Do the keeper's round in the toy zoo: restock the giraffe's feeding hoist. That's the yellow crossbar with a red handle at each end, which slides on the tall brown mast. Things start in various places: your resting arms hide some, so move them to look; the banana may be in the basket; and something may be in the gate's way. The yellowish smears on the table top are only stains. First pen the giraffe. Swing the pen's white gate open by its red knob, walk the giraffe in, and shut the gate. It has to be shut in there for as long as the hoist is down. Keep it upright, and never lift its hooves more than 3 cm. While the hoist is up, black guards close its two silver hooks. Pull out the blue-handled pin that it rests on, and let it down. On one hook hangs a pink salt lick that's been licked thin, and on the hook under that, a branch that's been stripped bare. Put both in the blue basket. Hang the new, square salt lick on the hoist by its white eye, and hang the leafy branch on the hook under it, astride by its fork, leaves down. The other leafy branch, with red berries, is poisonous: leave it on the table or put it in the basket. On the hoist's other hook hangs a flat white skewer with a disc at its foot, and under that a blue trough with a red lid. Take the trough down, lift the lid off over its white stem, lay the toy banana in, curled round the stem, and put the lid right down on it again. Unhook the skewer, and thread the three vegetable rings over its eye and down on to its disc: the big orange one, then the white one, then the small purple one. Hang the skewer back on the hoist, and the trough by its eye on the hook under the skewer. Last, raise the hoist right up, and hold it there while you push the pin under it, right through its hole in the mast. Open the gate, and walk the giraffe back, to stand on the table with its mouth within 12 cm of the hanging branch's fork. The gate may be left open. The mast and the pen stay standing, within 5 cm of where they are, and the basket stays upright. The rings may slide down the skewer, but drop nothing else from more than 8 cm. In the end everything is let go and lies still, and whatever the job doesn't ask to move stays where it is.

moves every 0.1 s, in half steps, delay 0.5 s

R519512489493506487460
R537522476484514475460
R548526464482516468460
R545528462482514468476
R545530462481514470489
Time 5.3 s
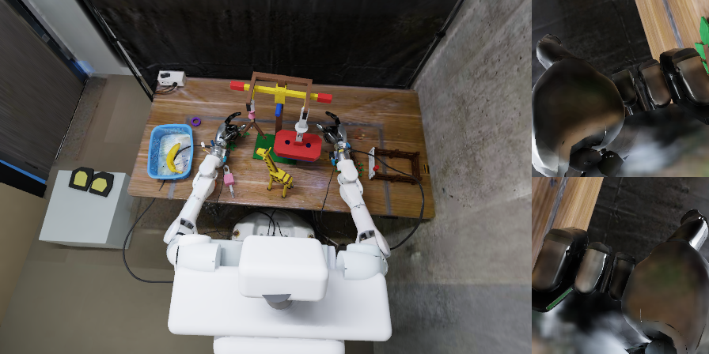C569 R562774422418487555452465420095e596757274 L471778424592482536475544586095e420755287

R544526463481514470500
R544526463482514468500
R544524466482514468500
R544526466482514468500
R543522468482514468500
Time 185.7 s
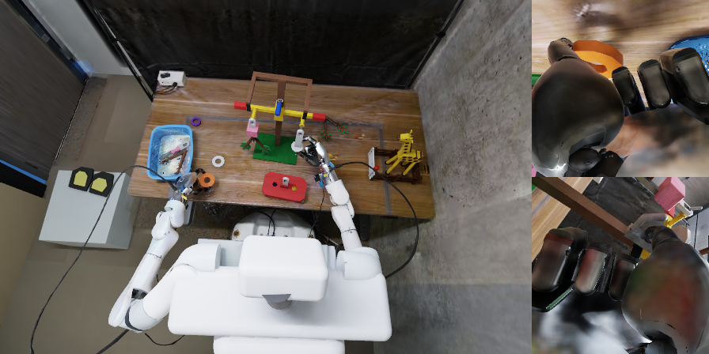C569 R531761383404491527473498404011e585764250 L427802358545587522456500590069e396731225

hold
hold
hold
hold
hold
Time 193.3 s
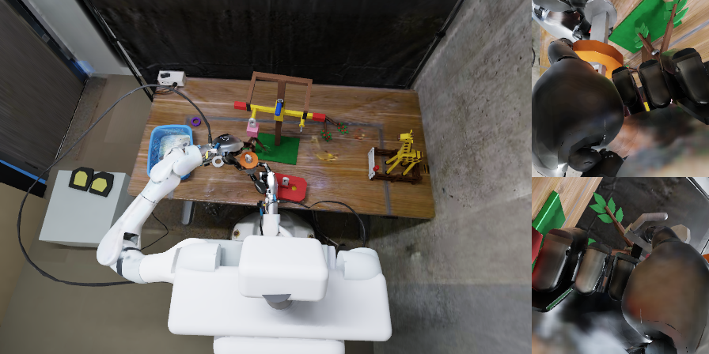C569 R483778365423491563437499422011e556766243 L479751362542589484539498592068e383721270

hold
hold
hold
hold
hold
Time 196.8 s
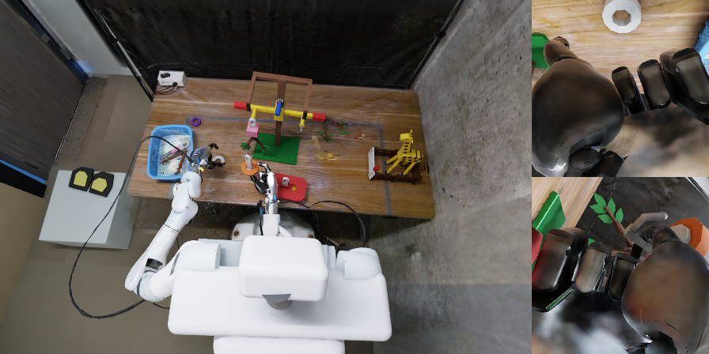C569 R483778365423491563437499422011e556766243 L443791384542587524453498588078e398744249

L492518507498490499500
L492514507498490499500
L492512507500490500500
L493512505500492500500
L495512506500492500500
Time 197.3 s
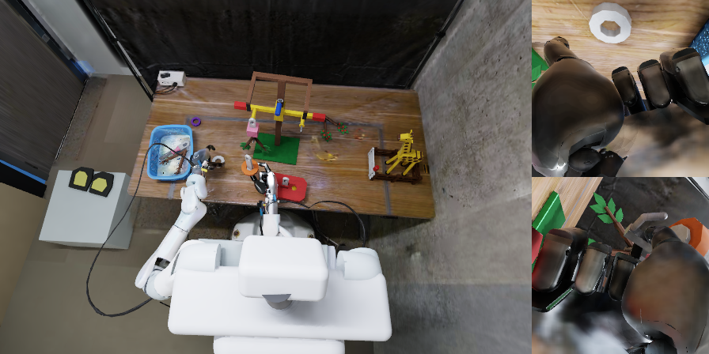C569 R483778365423491563437499422011e556766243 L440797386540587530442499581078e404749250

L495508506500494500500
L498504503
hold
hold
hold
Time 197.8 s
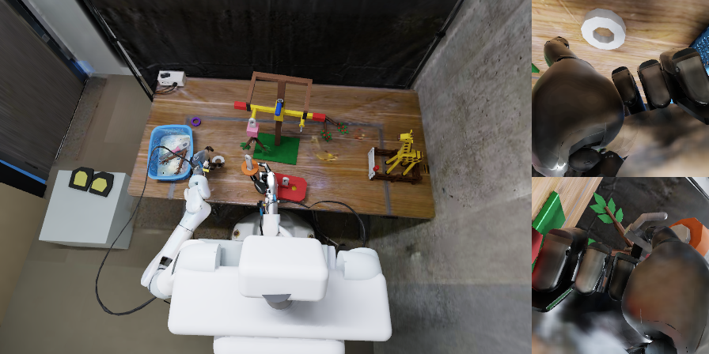C569 R483778365423491563437499422011e556766243 L438801387538587532436500577078e407752251

L497520500
L496542499
L498550496
L500544497
L501534498
L501528498
L503514500500500500460
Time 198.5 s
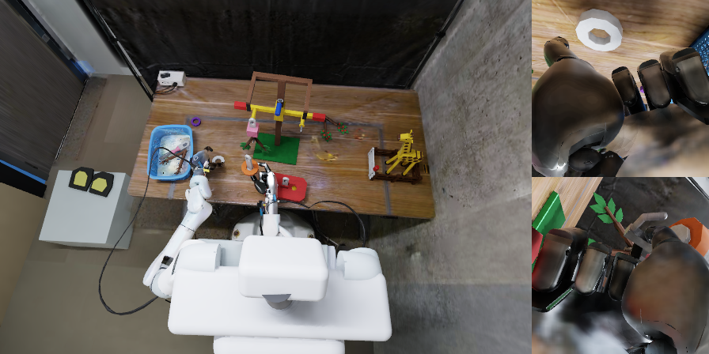C569 R483778365423491563437499422011e556766243 L437803388537587533434499575078e408753252

L503506500500500500460
L502500501501500498460
L500500500500500500460
L500500500500500500460
L500476500
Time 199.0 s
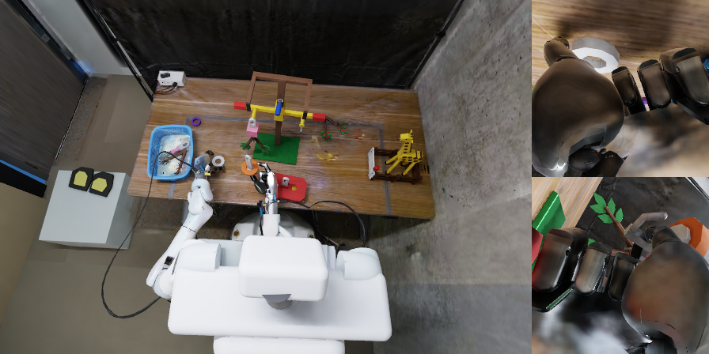C569 R483778365423491563437499422011e556766243 L437812387537587533434500575068e410754251

L500454500
L499438502
L496436502
L497460500
L499482502
